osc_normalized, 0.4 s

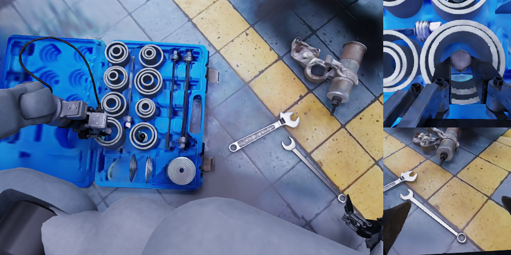R 300 -341 236, 78 20 -59, 26 -97 2, 101. L 216 384 98, 13 -36 -92, -94 -34 0, 21. Camera 94 58 1203, 20 9 -98, 39 -92 0

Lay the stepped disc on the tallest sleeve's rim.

[0.000, 0.000, 0.000, 0.000, 0.000, 0.000, -1.00, 0.011, 0.002, -0.001, -0.001, -0.005, 0.005, 0.30]
